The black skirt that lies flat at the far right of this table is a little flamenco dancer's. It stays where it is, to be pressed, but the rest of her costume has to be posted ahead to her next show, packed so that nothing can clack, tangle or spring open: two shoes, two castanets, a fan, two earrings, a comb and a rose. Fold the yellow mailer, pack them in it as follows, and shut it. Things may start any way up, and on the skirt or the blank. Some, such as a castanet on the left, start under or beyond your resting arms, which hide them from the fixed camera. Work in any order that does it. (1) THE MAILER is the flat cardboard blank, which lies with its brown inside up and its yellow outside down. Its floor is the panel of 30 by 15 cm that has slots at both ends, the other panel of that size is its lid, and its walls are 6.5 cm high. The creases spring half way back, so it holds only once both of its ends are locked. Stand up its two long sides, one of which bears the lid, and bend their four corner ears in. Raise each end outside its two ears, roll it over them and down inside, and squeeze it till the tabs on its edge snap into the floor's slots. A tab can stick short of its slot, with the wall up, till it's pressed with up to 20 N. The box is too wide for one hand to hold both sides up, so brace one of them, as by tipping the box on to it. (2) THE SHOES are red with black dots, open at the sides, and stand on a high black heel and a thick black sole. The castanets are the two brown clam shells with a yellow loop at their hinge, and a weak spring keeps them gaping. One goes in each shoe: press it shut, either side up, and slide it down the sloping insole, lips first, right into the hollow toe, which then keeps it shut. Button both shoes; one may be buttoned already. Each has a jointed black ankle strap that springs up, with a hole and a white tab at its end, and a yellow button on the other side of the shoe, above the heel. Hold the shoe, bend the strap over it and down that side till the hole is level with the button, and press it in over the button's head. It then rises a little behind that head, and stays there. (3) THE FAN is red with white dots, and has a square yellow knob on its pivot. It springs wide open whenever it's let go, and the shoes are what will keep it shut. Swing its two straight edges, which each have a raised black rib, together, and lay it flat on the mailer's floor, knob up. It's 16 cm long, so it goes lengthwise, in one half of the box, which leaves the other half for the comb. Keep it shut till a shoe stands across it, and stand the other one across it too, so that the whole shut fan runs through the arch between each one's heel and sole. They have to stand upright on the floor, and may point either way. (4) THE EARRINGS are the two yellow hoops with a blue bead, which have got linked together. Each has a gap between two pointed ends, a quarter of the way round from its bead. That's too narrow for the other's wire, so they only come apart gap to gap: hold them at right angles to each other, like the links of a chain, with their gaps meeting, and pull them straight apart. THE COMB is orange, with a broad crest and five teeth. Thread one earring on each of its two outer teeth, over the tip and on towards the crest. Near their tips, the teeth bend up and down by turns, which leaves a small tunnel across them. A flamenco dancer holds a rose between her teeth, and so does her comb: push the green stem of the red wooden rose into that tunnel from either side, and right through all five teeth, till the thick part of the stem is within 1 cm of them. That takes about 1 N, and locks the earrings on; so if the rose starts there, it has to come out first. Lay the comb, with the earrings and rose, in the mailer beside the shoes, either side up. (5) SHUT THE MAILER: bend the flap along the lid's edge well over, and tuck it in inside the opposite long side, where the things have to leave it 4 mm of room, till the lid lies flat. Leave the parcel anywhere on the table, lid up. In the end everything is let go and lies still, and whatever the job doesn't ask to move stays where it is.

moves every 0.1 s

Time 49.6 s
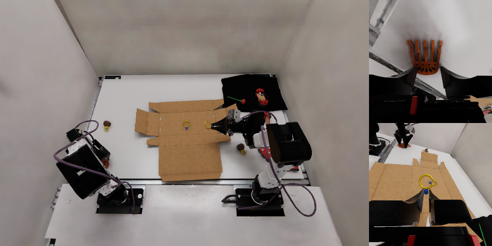C556 R530699379402503517516474595010 L392730343480596519567500574069

R496497497 L508464500511504509490
R495496496 L508454503514505511490
R493494495498500500491 L510454501513505511490
R493494495 L512460499510505508490
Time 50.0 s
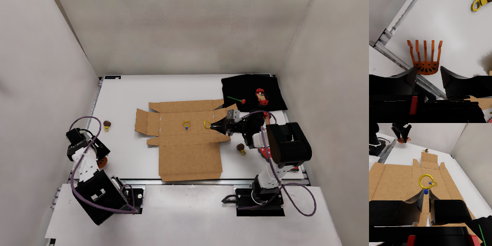C556 R529699379401503517516474595010 L393719344469589533570497572069

R492494494497500500491 L515460502507508506490
R492494493496501500491 L516458505505510504490
R493496494496501500491 L512462507504508503490
R493495494496501500491 L511464511507512504490
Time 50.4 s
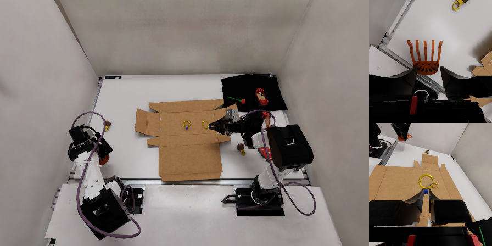C556 R527697378401503516515474595010 L398710345469586541576496565069

R493496493495501500491 L513470512509515504490
R491496492494501500491 L518475514509521504490
R491495491495501500491 L520475519510525504490
R491495491495501500491 L522479522509528503490
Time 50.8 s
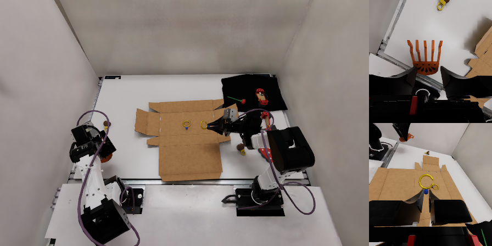C556 R524695377401503516515476596010 L404706347476583551586494550069

R491496491495501500491 L523482524507530502490
R491497491494501500491 L524483526507532502490
R491497491494501500491 L524482528507532502490
R492497491494501500491 L524481531508532501490
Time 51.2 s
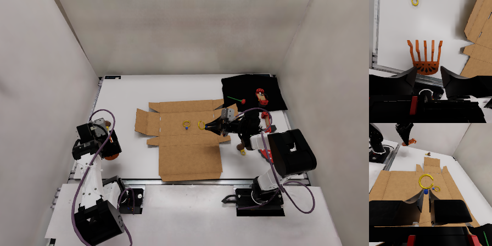C556 R522694375401503516515477596010 L411707350490583555596493528069

R492497491495501500491 L524478533509532501490
R492496491495501499491 L524477535511531501490
R492497491495501499491 L525476535512531501490
R492496492495501499491 L526477533512531500490
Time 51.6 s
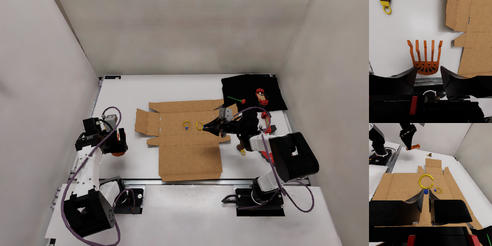C556 R519692373401504515514480597010 L419708356510584553599489497069

R492496493495501500491 L526476532513531499490
R491496493495501500491 L528476531514531499490
R491494493495501500491 L530477530515531498490
R491493493496500500491 L532477528515531498490
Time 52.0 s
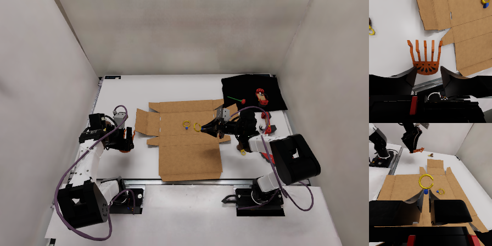C556 R516692371401505515514483598010 L427708360527582550595487471069

R491492494497501500491 L532476528515531497490
R491491495497501500491 L533475527516531496490
R491490495497501500491 L535475526516531495490
R491489496 L537476524517531493490
